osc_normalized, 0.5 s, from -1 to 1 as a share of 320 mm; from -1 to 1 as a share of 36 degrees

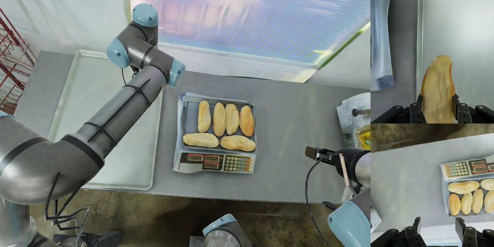R 359 -419 419, 45 -7 -89, 13 99 -1, 61. L 697 114 191, 0 0 -100, -2 100 0, 48. Camera 165 26 972, 40 -9 -91, 6 -99 13

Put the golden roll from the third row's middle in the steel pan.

[0.000, 0.000, 0.000, 0.000, 0.000, 0.000, -0.39, -0.262, -0.362, -0.007, 0.000, 0.000, 0.000, -0.08]
